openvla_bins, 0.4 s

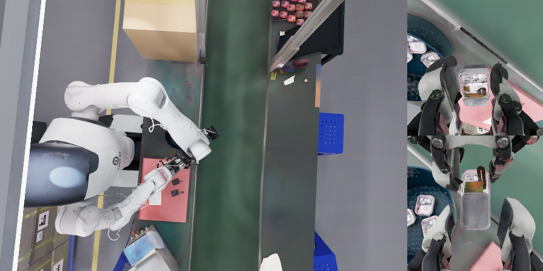R -68 101 1155, 68 -50 53, 61 79 -4, 55. L -24 64 1164, 0 5 100, 61 79 -4, 37. Camera 1281, 0 -5 -100

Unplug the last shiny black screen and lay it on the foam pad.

133 125 132 128 128 128 119 128 128 128 128 127 128 0
